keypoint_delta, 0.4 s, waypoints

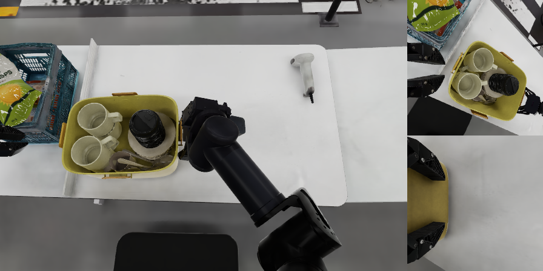R -114 801 276, -41 91 0, 1 0 -100, 81. L -499 603 217, 44 87 24, 48 0 -88, 21. Camera 845, -5 94 35, 100 5 0

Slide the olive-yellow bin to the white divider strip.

R487498499496498494498498503 L501500500497501504501501496
